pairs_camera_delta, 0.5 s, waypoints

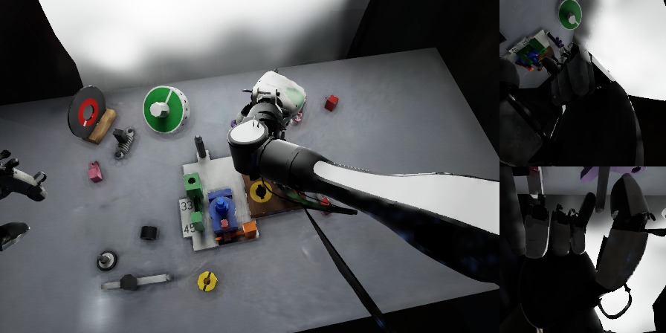R 7 -107 686, -61 -17 78, -63 70 -34, 26, tips 43 100 68, 46 48 73, 27 74 4, 40 74 -9, 51 73 -27. L -321 65 468, 67 41 62, 43 -89 13, 35, tips 35 -103 70, 35 -43 72, 12 -75 5, 24 -77 -10, 38 -77 -26. Camera 640, 0 -43 -90

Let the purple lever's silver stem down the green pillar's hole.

R: position x=+1 y=+4 z=+6 rotation rx=-0.1 ry=+0.7 rz=-0.6 grip=-26 thumb thumb_x=+0 thumb_y=-5 thumb_z=-1 index index_x=+0 index_y=+4 index_z=-1 | L: position x=+0 y=-1 z=+0 rotation rx=-0.1 ry=+0.1 rz=+0.1 grip=+6 thumb thumb_x=+0 thumb_y=+1 thumb_z=+0 index index_x=+0 index_y=-2 index_z=+0
